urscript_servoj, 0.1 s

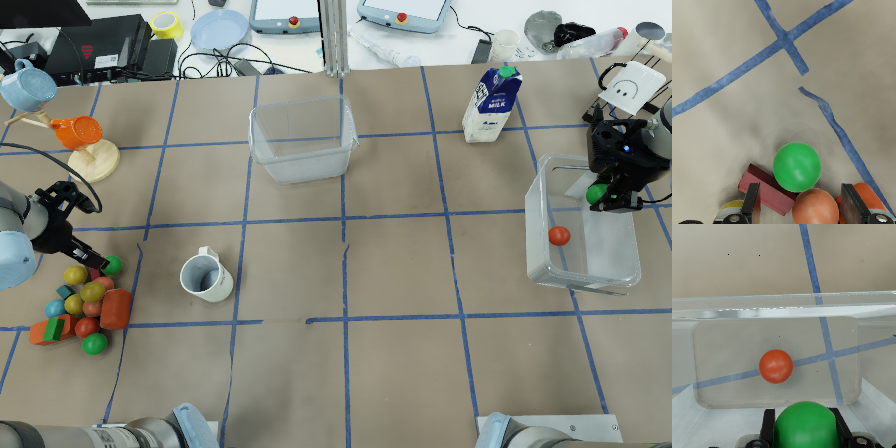R joints 62 -85 110 -116 -90 -106, 498 -484 164, 0 0 -100, 98 -21 0, 39. L joints -54 -97 -122 -51 90 68, 443 533 81, -1 0 -100, -53 -85 0, 58. Camera 176 -21 795, 41 4 -91, -2 -100 -5
servoj([1.0849, -1.4865, 1.9190, -2.0200, -1.5709, -1.8490]) # right
rq_move(141) # right
servoj([-0.9413, -1.6916, -2.1329, -0.8863, 1.5669, 1.1895]) # left
rq_move(86) # left

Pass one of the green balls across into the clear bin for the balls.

servoj([1.1031, -1.3855, 1.9109, -2.1123, -1.5714, -1.8308]) # right
rq_move(255) # right
servoj([-0.9444, -1.7453, -2.1642, -0.7997, 1.5684, 1.5413]) # left
rq_move(85) # left
